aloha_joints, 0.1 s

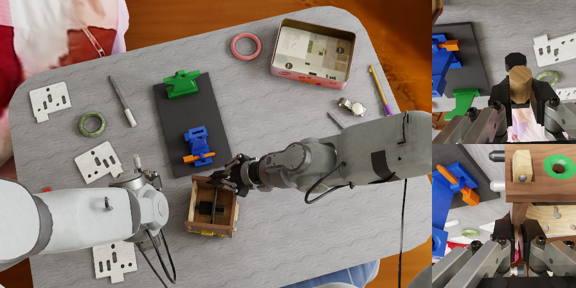R joints -144 -46 73 115 -100 7 -7, 401 -2 121, 26 65 -72, -93 38 0, 8. L joints 107 77 -50 -127 7 17 25, 435 147 194, 50 0 -87, 0 100 0, 16. Camera 106 63 1254, 31 -9 -95, -26 -97 0
[1.865, 1.345, -0.874, -2.222, 0.121, 0.305, 0.443, 0.16, -2.516, -0.797, 1.268, 2.013, -1.745, 0.128, -0.117, 0.08]

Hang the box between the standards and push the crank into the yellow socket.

[1.865, 1.345, -0.874, -2.222, 0.121, 0.305, 0.443, 0.00, -2.391, -0.752, 1.294, 2.055, -1.716, 0.192, -0.018, 0.00]
